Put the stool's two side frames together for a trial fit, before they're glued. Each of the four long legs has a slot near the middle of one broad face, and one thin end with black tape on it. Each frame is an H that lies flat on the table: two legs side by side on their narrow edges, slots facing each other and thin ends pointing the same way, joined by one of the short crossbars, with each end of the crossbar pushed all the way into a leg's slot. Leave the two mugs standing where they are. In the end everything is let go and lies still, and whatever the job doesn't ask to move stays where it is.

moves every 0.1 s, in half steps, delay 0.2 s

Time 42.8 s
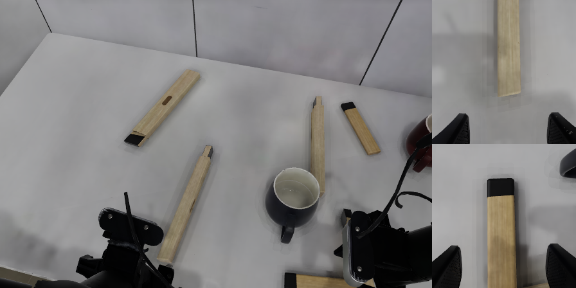C556 R543639281457590505513501599056 L472638285517587546595498469050

R500508490 L497506500
R499506493 L497506500
R500502497 L499504498
hold
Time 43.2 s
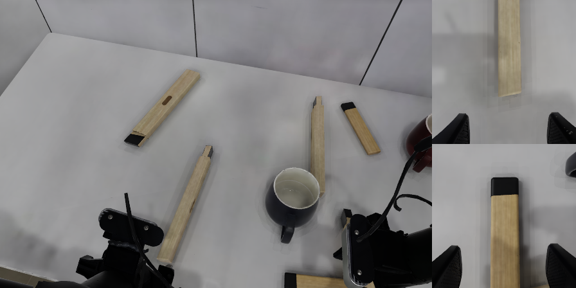C556 R543640280457590504512502599056 L472638285517587546595498469050

hold
hold
hold
hold
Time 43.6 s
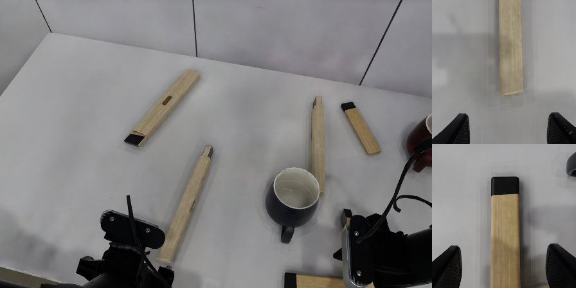C556 R543640280457590504512501599056 L472638285516587547595500468050

R494512502 L505512509
R486526505 L509522518
R478544507 L515540529
R472554509 L520546532
R471552508 L520546530
R478536507 L517532522
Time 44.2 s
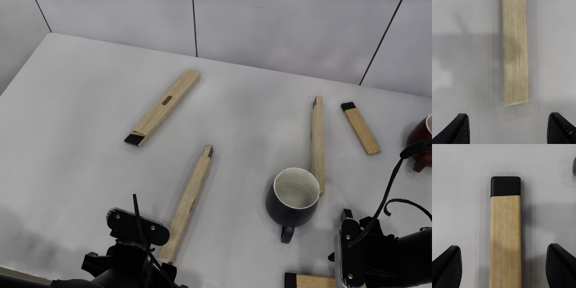C556 R541645281459591504511501599056 L472643289514587547595502468050

R481530508 L513526517
R482526503 L511524514
R481526502 L510524513
R484522502 L509522511
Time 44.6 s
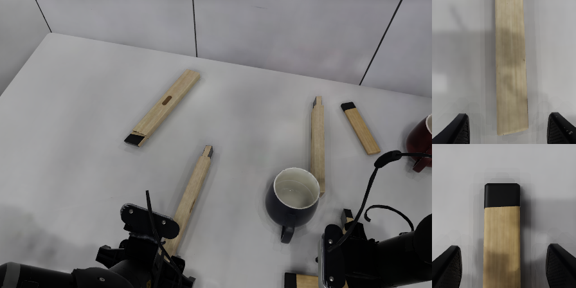C556 R539650282459591504511501599056 L474648292514587547594502467050

R487520503 L507518509
R488518501 L506516511
R487518500 L506516511
R487520500 L506518511
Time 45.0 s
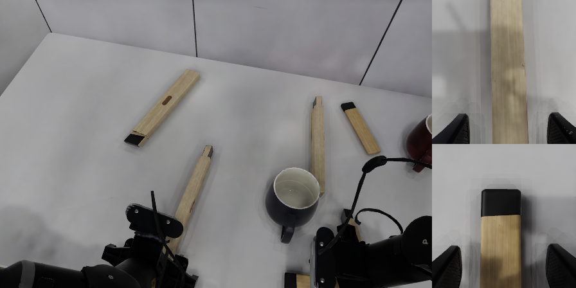C556 R537654282459591505511500599056 L475651294515587547594502467050

R490514500 L505512506
R493508501 L505508504
R494504499 L504504502
R494504499497502502460 L503502500496498495460
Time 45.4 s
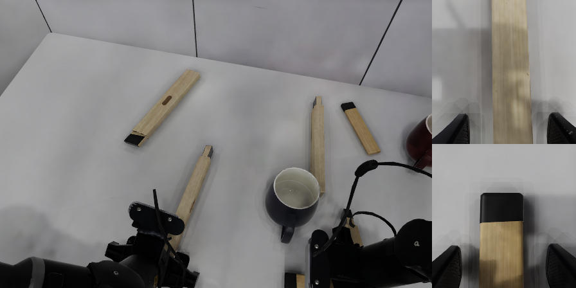C556 R536656282459591505511500599056 L475653295515587547594502467050

R494504499497502502460 L503502500498498497460
R494504499497502502460 L503502500498498497463
R496502501498502501473 L503500500498498497479
R497502500498502501473 L502500499498498497479
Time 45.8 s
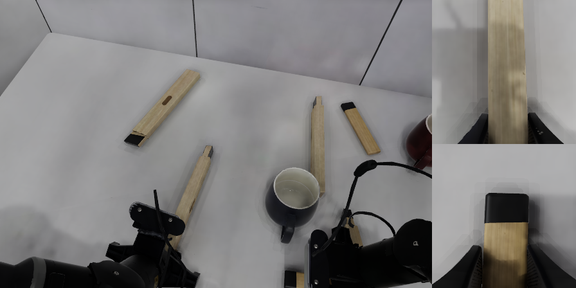C556 R536656282458591504512501599028 L476654295515587547594501467022

R499502498498502501473 L502500499499500498479
R500500500
hold
hold
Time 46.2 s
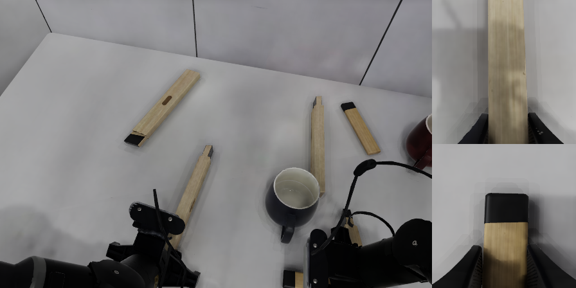C556 R535656282458591504512501599028 L476654295516587547594501467022

hold
R500488500 L500488500
R500476500 L500476500
R500448500 L502450509496500498490
R500422500 L506424521493500498490
R504420502504502499490 L516410531489506493490
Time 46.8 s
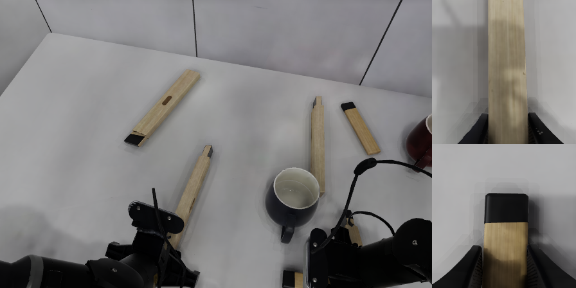C556 R535656282457590504514503599028 L476653295516588545595500468022

R507430499504506499490 L526410533487510490490
R510448500504508499490 L526424528489512489490
R513462500506512501490 L539426515491518485490
R520472502507518502490 L549426508491522479490
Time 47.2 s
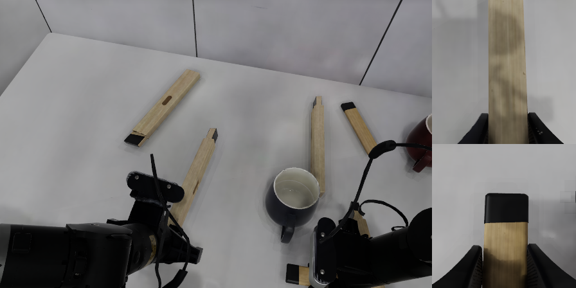C556 R535646282457590505516502599028 L478641300521589540594493467022

R521478501507520502490 L552430502493522478490
R522484498508524504490 L562428498496524475490
R522484498508526507490 L572426492498524471490
R522484503509524505490 L571430490499524473490
